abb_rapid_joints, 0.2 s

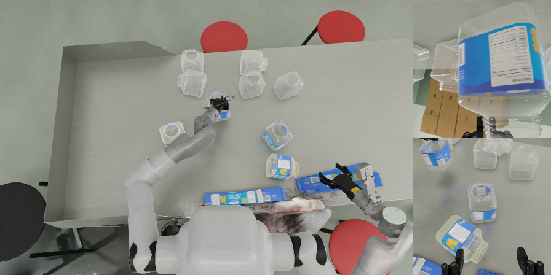R joints -53 30 76 -127 33 44 68, 254 -425 293, 75 34 -57, 41 -91 -2, 70. L joints -56 15 61 -77 100 -33 -36, 626 -47 187, 74 -40 -55, 38 91 -16, 8. Camera 80 37 1279, 32 0 -95, -4 -100 -1
T_ROB_R: MoveAbsJ [-52.6,29.7,76.1,-127.0,33.3,43.8,68.2], vmax, fine, tool0;
T_ROB_R: g_MoveTo 70.0;
T_ROB_L: MoveAbsJ [-55.9,15.1,60.8,-76.9,100.2,-32.5,-36.2], vmax, fine, tool0;
T_ROB_L: g_MoveTo 8.0;

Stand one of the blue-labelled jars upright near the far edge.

T_ROB_L: MoveAbsJ [-62.8,7.3,68.8,-60.8,109.1,-31.9,-25.3], vmax, fine, tool0;
T_ROB_L: g_MoveTo 0.0;
